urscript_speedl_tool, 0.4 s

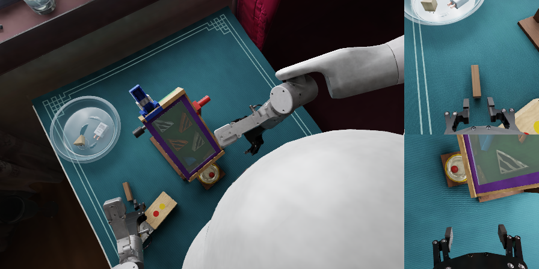R 114 772 196, -30 94 -14, -50 -3 86, 70. L -217 867 8, -24 71 67, 94 1 33, 29. Camera 916, 0 97 26, 100 0 0

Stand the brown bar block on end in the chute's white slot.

speedl(in_tool([0.000, 0.000, 0.000, 0.00, 0.00, 0.00]), a=5) # right
rq_move(0) # right
speedl(in_tool([-0.001, 0.002, 0.004, 0.01, 0.00, -0.02]), a=5) # left
rq_move(152) # left
